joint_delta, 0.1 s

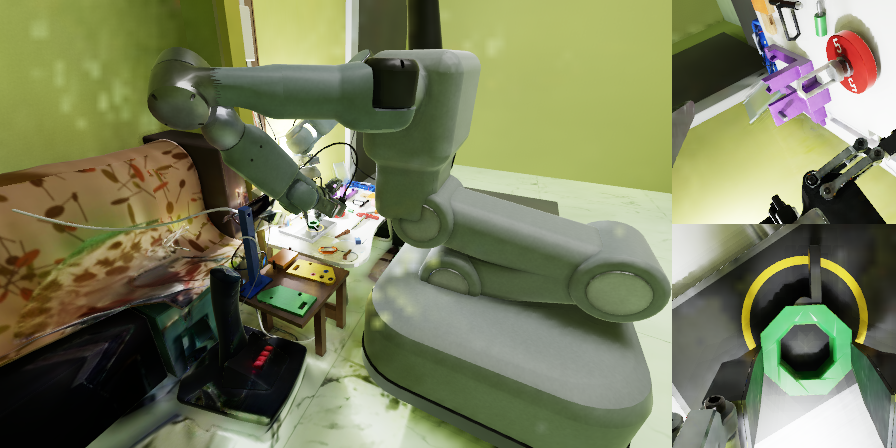R joints -150 -61 85 94 16 4 -55, 366 -74 30, -22 14 -97, 53 85 0, 42. L joints 149 49 -61 -123 46 19 -17, 272 -74 135, 14 -90 -42, 30 44 -85, 101. Camera -223 800 567, 44 -77 -46, -87 -49 -1

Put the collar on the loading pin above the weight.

R510504503507505499493458
